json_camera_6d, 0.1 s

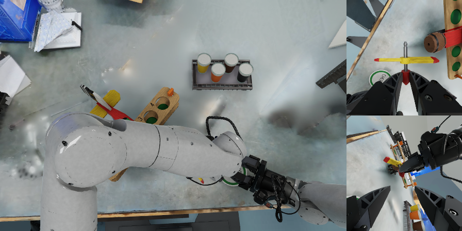R 184 151 885, -88 -35 33, 2 -70 -71, 59. L 83 139 896, -10 19 98, -60 -79 9, 20. Camera 1026, 0 -34 -94
{"right": {"position": [0.184, 0.151, 0.885], "rotation": [-0.484, 0.615, -0.622, 0.017, -0.704, -0.710], "gripper": 0.059}, "left": {"position": [0.083, 0.139, 0.896], "rotation": [-0.794, 0.577, -0.190, -0.600, -0.795, 0.093], "gripper": 0.020}}

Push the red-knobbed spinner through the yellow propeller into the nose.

{"right": {"position": [0.184, 0.151, 0.885], "rotation": [-0.484, 0.616, -0.622, 0.016, -0.704, -0.710], "gripper": 0.060}, "left": {"position": [0.074, 0.142, 0.890], "rotation": [-0.883, 0.431, -0.185, -0.450, -0.889, 0.082], "gripper": 0.000}}
